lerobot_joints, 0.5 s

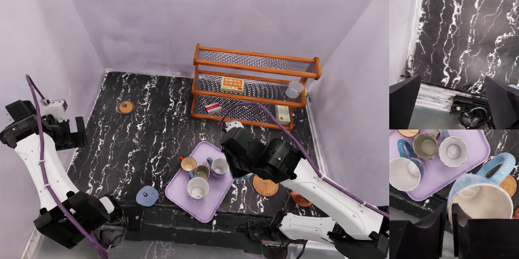R joints 58 72 81 -73 14 28, 156 -105 242, 42 22 -88, 45 -89 -1, 5. L joints 43 69 73 -66 14 24, 199 454 222, 49 13 -86, 27 -96 1, 89. Camera -93 7 893, 50 3 -86, 9 -100 1
{"right_j1.pos": 58.2, "right_j2.pos": 72.3, "right_j3.pos": 80.7, "right_j4.pos": -72.7, "right_j5.pos": 13.7, "right_j6.pos": 27.6, "right_grip.pos": 6, "left_j1.pos": 43.0, "left_j2.pos": 68.9, "left_j3.pos": 72.6, "left_j4.pos": -66.1, "left_j5.pos": 14.5, "left_j6.pos": 23.5, "left_grip.pos": 99}

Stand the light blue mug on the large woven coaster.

{"right_j1.pos": 45.4, "right_j2.pos": 62.5, "right_j3.pos": 64.6, "right_j4.pos": -66.9, "right_j5.pos": 12.2, "right_j6.pos": 25.0, "right_grip.pos": 0, "left_j1.pos": 43.0, "left_j2.pos": 68.9, "left_j3.pos": 72.6, "left_j4.pos": -66.1, "left_j5.pos": 14.5, "left_j6.pos": 23.5, "left_grip.pos": 100}
